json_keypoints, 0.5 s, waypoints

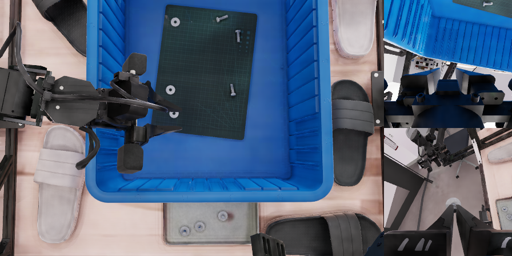R -336 -46 375, -43 70 -57, 82 3 -57, 3. L -63 35 246, -8 -90 -43, 98 0 -18, 28. Camera -118 -7 861, 6 2 -100, 0 -100 -2
{"right": {"points": [-285.0, -129.8, 443.5, -345.6, -46.3, 381.3, -326.7, -45.6, 368.0]}, "left": {"points": [-53.5, 142.7, 298.4, -40.0, 34.9, 242.1, -86.9, 35.1, 250.7]}}

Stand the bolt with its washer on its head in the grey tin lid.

{"right": {"points": [-325.8, -63.2, 210.1, -345.9, -29.3, 96.4, -326.0, -29.4, 94.6]}, "left": {"points": [-53.4, 142.6, 298.5, -39.9, 34.8, 242.2, -87.1, 35.1, 250.8]}}
